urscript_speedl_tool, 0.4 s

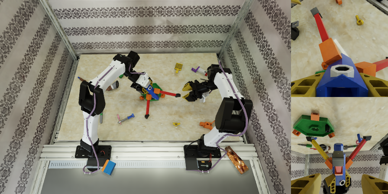R 202 782 457, -77 63 5, -13 -8 -99, 48. L -4 778 491, 69 66 -28, -54 22 -81, 38. Camera 966, -2 87 49, 100 2 0

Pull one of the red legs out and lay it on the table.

speedl(in_tool([0.000, 0.001, 0.043, 0.01, 0.00, 0.02]), a=5) # right
rq_move(123) # right
speedl(in_tool([0.000, 0.000, 0.000, 0.00, 0.00, 0.00]), a=5) # left
rq_move(255) # left
